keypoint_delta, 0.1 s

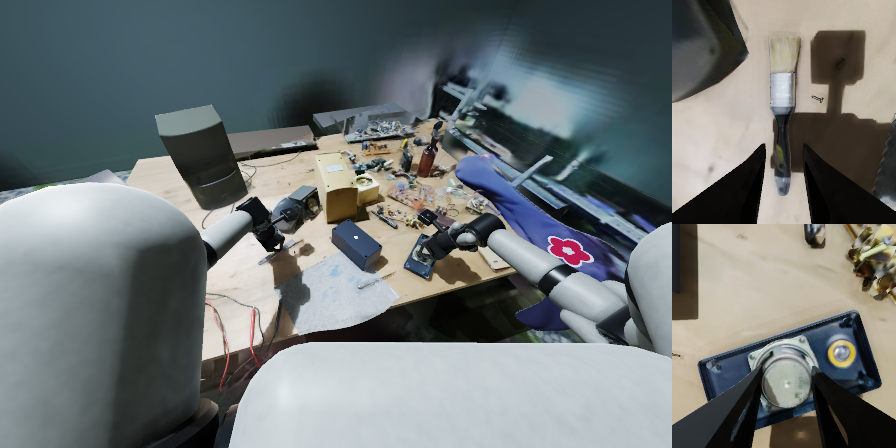R 296 614 479, -29 88 38, 79 0 61, 43. L -199 612 495, 13 97 20, 66 7 -75, 33. Base. Camera 655, 0 72 70, 100 0 0

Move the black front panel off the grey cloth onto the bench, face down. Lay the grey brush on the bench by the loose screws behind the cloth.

R500500500533500526466500474 L499501500502500498496499505 B500500500
